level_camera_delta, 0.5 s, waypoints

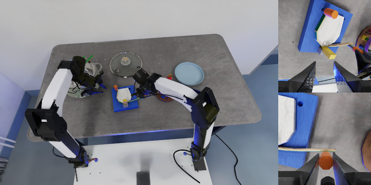R 10 802 456, -13 94 30, 92 0 39, 18. L -207 714 432, 52 85 8, 73 -49 49, 26. Camera 891, -2 87 50, 100 2 0

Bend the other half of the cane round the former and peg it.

R457492556501499501482 L500500500500500500499
